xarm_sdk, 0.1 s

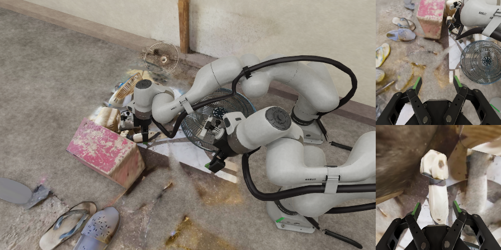R 733 117 42, 4 19 -98, 49 -86 -15, 91. L 348 284 374, 46 0 -89, -2 -100 -1, 90. Camera 273 738 1233, 19 -53 -83, -94 -34 0
right.set_servo_cartesian([732.7, 116.8, 41.9, -171.4, -7.6, 28.9])
right.set_gripper_position(850)
left.set_servo_cartesian([347.9, 284.1, 374.3, -179.1, -27.2, -1.8])
left.set_gripper_position(845)

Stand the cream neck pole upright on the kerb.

right.set_servo_cartesian([738.3, 121.1, 34.2, -171.4, -8.7, 28.7])
